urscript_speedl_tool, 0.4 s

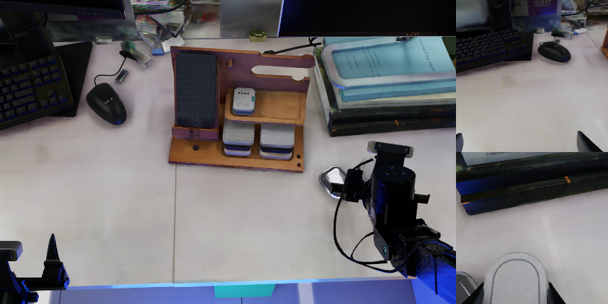R 281 804 403, 11 59 80, 99 0 -14, 47. L -325 731 244, -3 25 97, 100 5 2, 88. Camera 854, 1 87 49, 100 -1 0

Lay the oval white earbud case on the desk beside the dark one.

speedl(in_tool([-0.073, 0.056, 0.017, -0.02, -0.01, 0.00]), a=5) # right
rq_move(171) # right
speedl(in_tool([0.000, 0.000, 0.000, 0.00, 0.00, 0.00]), a=5) # left
rq_move(0) # left
